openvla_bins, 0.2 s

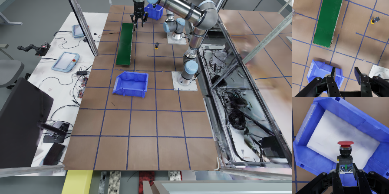R 125 -1365 1730, -4 47 88, 100 -3 6, 34. L -54 -577 941, -4 48 88, 95 -25 18, 50. Camera 1019, 4 -48 -88

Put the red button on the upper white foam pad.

129 128 130 127 128 128 0 128 128 128 128 128 128 148
